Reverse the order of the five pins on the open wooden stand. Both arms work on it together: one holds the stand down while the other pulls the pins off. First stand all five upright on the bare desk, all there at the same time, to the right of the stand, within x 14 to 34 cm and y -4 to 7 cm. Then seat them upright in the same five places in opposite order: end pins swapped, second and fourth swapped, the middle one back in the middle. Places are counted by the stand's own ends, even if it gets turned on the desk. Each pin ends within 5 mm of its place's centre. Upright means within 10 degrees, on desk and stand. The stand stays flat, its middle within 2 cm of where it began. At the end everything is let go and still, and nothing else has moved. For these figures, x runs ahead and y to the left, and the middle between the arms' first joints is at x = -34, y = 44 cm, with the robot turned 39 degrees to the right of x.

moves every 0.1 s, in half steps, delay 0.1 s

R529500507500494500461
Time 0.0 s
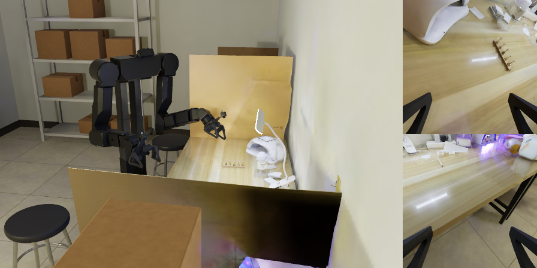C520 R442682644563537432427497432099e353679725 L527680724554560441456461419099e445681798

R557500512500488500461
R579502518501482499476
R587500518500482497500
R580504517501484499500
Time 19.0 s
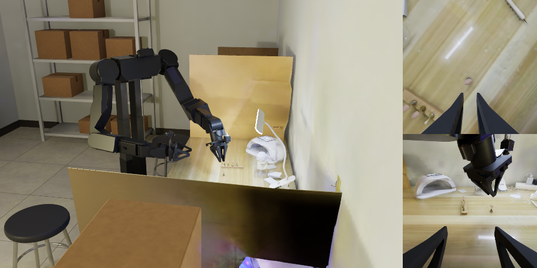C520 R487679672599501489489500401060e364671694 L525682652523590463414501449016e496640746

L571498544496466502500e489524512
L585508565496454504500e482532516
L577524579498452509500e477538516
L553538579500458511500e475536515
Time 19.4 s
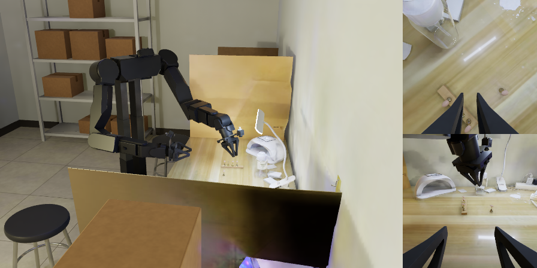C520 R487679672599501489489500401060e364671694 L543678662536588469430503428016e495643748

L526534554500472511500e481526509
L502522521499490507500e487514505
L490512502
L487512499
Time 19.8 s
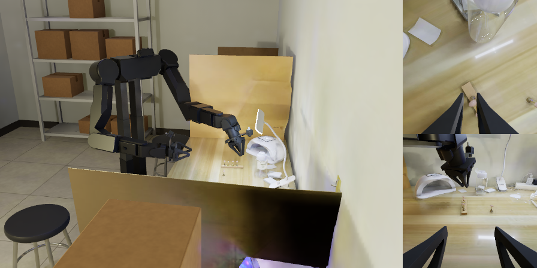C520 R487679672599501489489500401060e364671694 L550682671537589475443500418016e493646749

L489512500
L489514503
L492512503
L496506502
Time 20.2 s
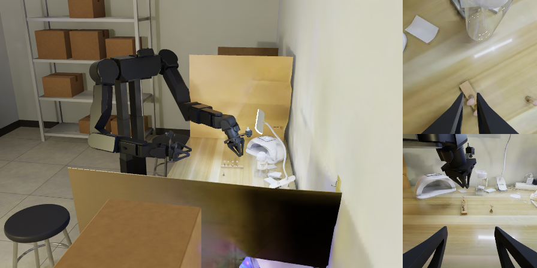C520 R487679672599501489489500401060e364671694 L549683671537590475443500418016e492647749

hold
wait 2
R528506496502500507500
R555512494503500514500
R575510487502500515500
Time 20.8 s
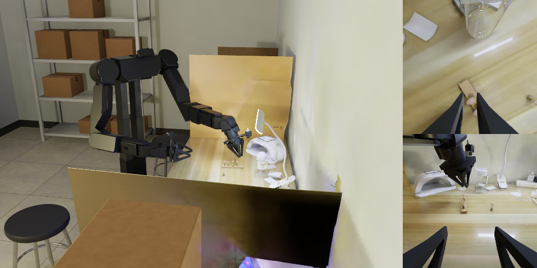C520 R490679671599505489489500401060e367671693 L548684671536590475443500418016e492647750

R575520490501498520500
R556530492502498518500
R555534491502498518500
R560538491501500523500
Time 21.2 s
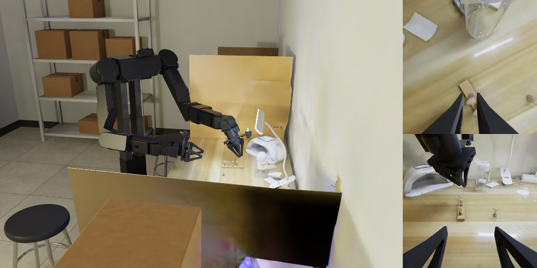C520 R503681669598515490490500401060e381669690 L548684671536590475443500418016e492647750

R556530492501500520500
R552524497502498515500
R541532494502498515500
R537534493501500517500
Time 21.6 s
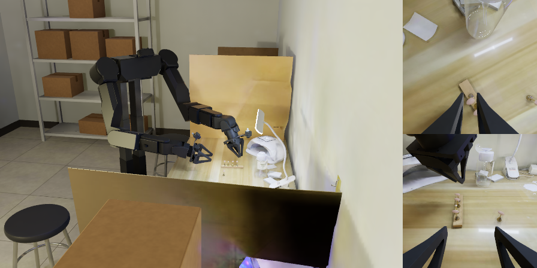C520 R514684667596526490490501401060e392665687 L548684671536590475443500418016e492647750

R531528496501500514500
R521520501500498508500
R515520498500498508500
R513520495500500508500
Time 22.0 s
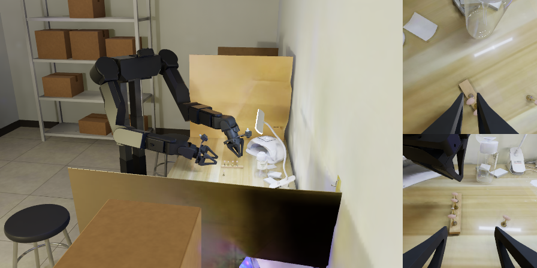C520 R520687666594533491490501401060e400662686 L548684671536590475443500418016e492647750

R515516498499500507500
R514512502499498507500
R513514501499498507500
R513514498499500507500
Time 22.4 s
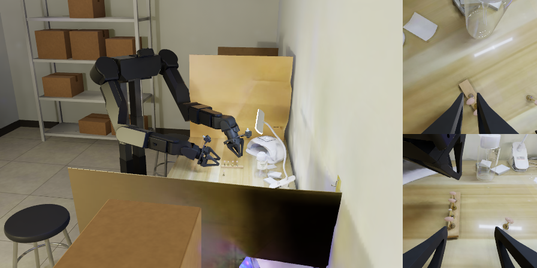C520 R523689665593536491490501401060e403660685 L548684671536590475443500418016e492647750

R511514500499498507500
R506510503
R500510500
R497510500
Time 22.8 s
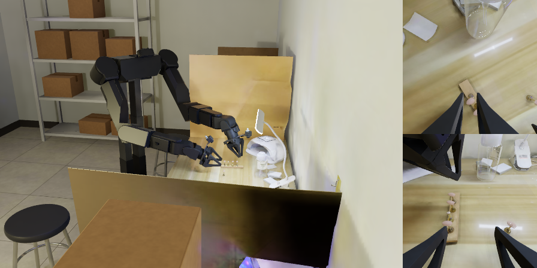C520 R525689665592538491490501400060e406658685 L548684671536590475443500418016e492647750

R497510500
R497508500
R497510500
R497508500
R499504499
hold
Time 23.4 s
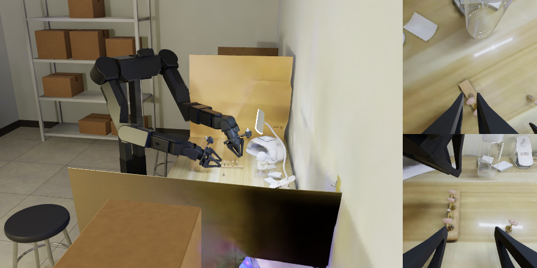C520 R525691665592539492491501400060e406658685 L548684671536590475443500418016e492647750

hold
R500510497
R500522497
R501524499
R506518503
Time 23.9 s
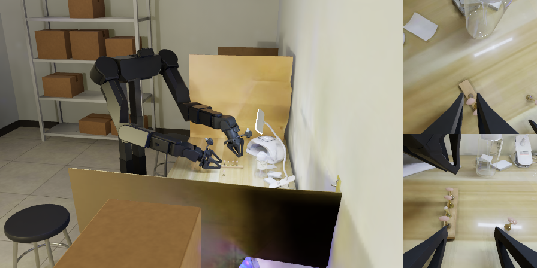C520 R524693664592539491490500400060e407657685 L548684671536590475443500418016e492647750

R512506505
R514502508
R510504507
R507508507
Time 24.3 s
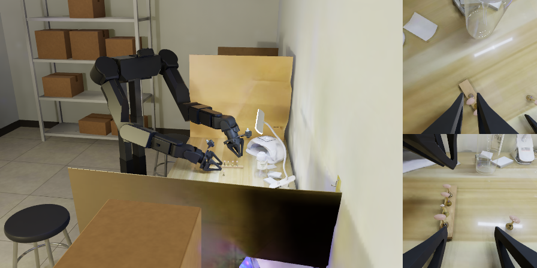C520 R526695664591539491490500400060e408656685 L548684671536590475443500418016e492647750

R503512508
R502512510
R500514511
R498516511
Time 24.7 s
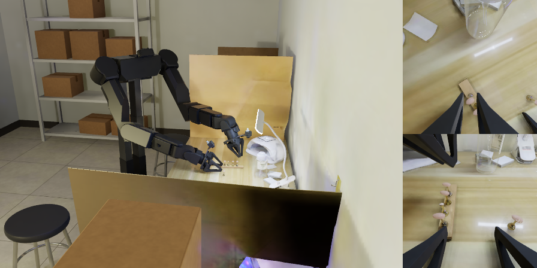C520 R526696664592539491490500400060e409656685 L548684671536590475443500418016e492647750

R498516511
R498514511
R498514511e500498497
R498514511e500498497
